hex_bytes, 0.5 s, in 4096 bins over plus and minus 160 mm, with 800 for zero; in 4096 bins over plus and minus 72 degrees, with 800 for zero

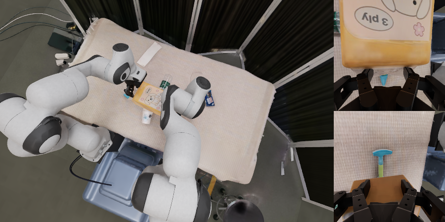R 60 1030 219, -28 95 -16, -39 -26 -88, 60. L -190 1036 338, 4 95 -30, -40 -26 -88, 60. Camera 1204, 0 98 21, 100 0 0

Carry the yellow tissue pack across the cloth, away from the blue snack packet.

2B68A39C97F580A7CE4B426B8FB79780E8117D14B4
